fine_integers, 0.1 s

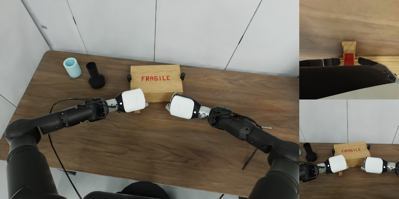R 473 -77 33, 49 8 -87, -16 99 0, 36, tips -57 125 170, -53 179 166, -39 119 98, -57 126 97, -77 128 95. L 446 102 33, 26 3 -97, 16 -99 1, 34, tips 57 127 171, 53 182 164, 41 124 102, 57 127 101, 77 129 98. Camera 37 -9 846, 48 6 -88, 13 -99 0
47336,-7686,3278,-2101,26091,586,3566,-5708,12481,17033,-5345,17878,16620,-3942,11928,9815,-5665,12563,9735,-7660,12785,9457,44565,10194,3255,-30936,-2520,-4085,3417,5709,12667,17096,5287,18161,16352,4125,12414,10180,5665,12660,10051,7717,12882,9813

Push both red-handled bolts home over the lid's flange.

47092,-7786,4375,-2098,26076,589,4251,-5684,12569,17019,-5330,17813,16610,-3941,11928,9814,-5664,12563,9734,-7660,12785,9457,44316,10208,4348,-30992,-2692,-4056,4278,5709,12668,17096,5265,18074,16340,4125,12414,10179,5665,12660,10050,7717,12882,9813
